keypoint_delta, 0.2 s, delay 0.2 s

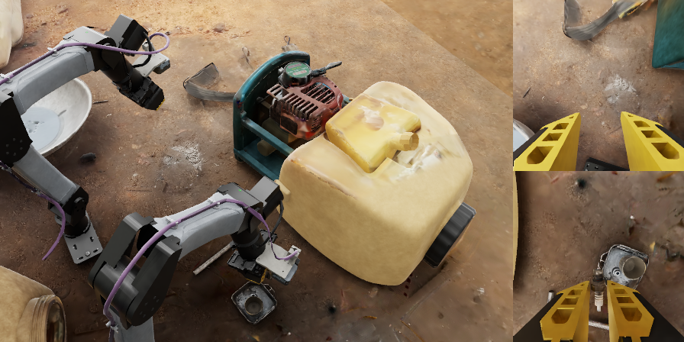R 12 914 406, 26 95 -16, -52 0 -86, 18. L -268 788 812, 25 91 32, 78 1 -63, 47. Camera 986, 0 80 60, 100 0 0

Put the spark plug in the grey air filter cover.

R502485481492499472506499505 L500500500497500503504500497
